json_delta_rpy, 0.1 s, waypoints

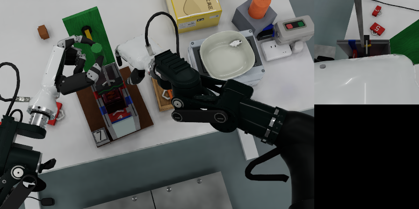R 512 -24 232, -9 64 -77, 99 14 0, 41, tips -27 120 161, -31 181 177, -33 125 126, -53 131 115, -72 137 105. L 500 17 407, 17 -98 10, 98 17 0, 19, tips 30 120 194, 31 177 204, 39 130 153, 60 135 147, 81 139 140. Camera 155 -14 1118, 28 -7 -96, -25 -97 0

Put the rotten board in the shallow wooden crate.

{"right": {"position": {"x": -1.4, "y": 10.7, "z": -16.0}, "rotation": {"roll": 0.4, "pitch": 0.0, "yaw": -0.1}, "grip": 0.43, "thumb": {"thumb_x": 0.1, "thumb_y": 1.1, "thumb_z": -0.4}, "index": {"index_x": -0.1, "index_y": -0.7, "index_z": 0.0}}, "left": {"position": {"x": 0.1, "y": -0.2, "z": 0.4}, "rotation": {"roll": -0.1, "pitch": -0.6, "yaw": 0.0}, "grip": 0.00, "thumb": {"thumb_x": -0.1, "thumb_y": -0.3, "thumb_z": 0.1}}}
